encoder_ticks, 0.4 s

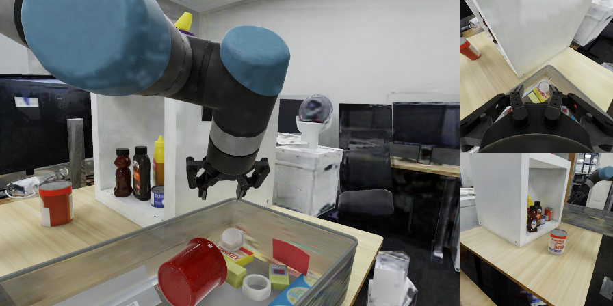R joints -237 -71 98 -106 -50 -106, 546 -298 163, 45 47 -76, 72 -70 0, 58. Camera 140 -600 330, 80 57 -18, 58 -81 4
-644,1237,3162,842,1475,839,58

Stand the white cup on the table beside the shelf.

-621,1336,3133,764,1487,858,58
